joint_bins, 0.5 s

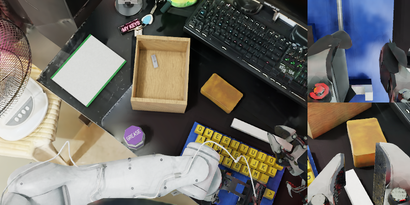R joints -64 -26 25 -74 -50 -24 -50, 411 -261 139, 64 77 -4, 77 -64 0, 22. L joints 47 -92 -15 -78 59 -33 -66, 246 -155 58, -9 -36 -93, -97 25 0, 21. Camera 186 4 1079, 25 4 -97, 17 -98 0

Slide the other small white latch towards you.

128 128 128 128 128 128 128 46 124 91 133 170 136 131 138 43
